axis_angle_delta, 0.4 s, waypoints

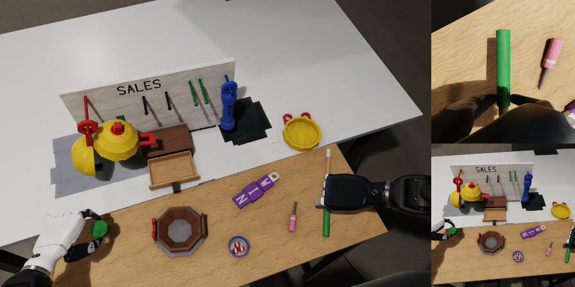R 361 -265 47, 2 13 -99, 36 93 12, 14, tips -31 90 169, -32 130 175, -32 98 117, -52 101 114, -69 103 109. L 425 265 93, 21 -48 -85, 96 -8 27, 35, tips -7 84 174, -7 139 185, 6 98 122, 25 101 123, 44 103 122. Camera 141 72 862, 48 -13 -87, -25 -97 0

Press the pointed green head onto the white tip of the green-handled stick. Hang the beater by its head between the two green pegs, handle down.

right position: 0.6 4.1 3.0; rotation: -0.09 -0.77 0.63 27.5; gripper: 0.0; index: 0.0 0.1 0.0
left position: -3.9 -9.1 8.8; rotation: 0.02 -0.50 -0.87 27.7; gripper: 0.0; index: 0.0 0.0 0.0
